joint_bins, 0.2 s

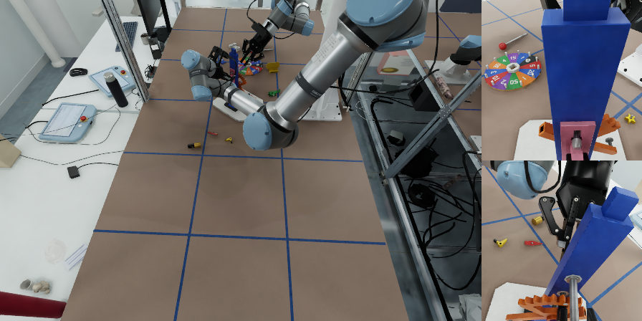R joints 16 -62 117 -66 67 16, 408 -18 259, 61 43 -67, 74 -60 30, 23. L joints -49 -136 -69 -137 -164 44, 479 63 217, -46 -56 -69, -77 63 0, 11. Camera 383 1114 1006, 2 -57 -82, -100 -4 0

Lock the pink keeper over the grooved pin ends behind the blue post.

128 128 128 128 128 128 65 128 128 128 128 128 128 0
